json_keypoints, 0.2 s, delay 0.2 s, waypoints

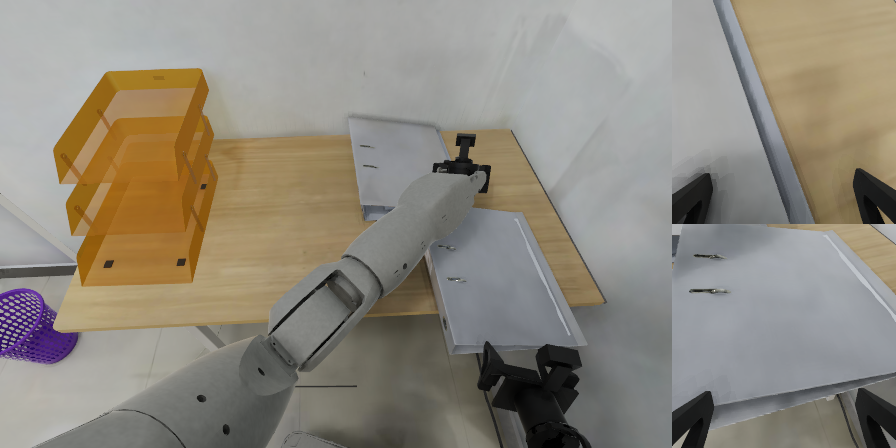R 373 -177 89, 88 11 -47, 9 -99 -7, 87. L 820 -67 49, 71 -13 -69, -2 -99 17, 88. Base. Head 16 55. Camera 139 73 694, 56 17 -81, 27 -96 -1
{"right": {"points": [268.0, -190.8, 144.6, 368.4, -124.0, 92.3, 378.1, -230.3, 84.8]}, "left": {"points": [734.4, -50.9, 131.4, 818.9, -119.8, 58.0, 821.0, -13.9, 39.6]}, "base": [0.0, 0.0, 0.000], "head": [0.274, 0.955]}

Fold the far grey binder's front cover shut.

{"right": {"points": [268.3, -190.1, 147.2, 368.7, -123.3, 94.3, 378.1, -230.8, 87.1]}, "left": {"points": [730.9, -60.0, 116.1, 813.8, -130.4, 42.0, 816.8, -23.9, 23.2]}}
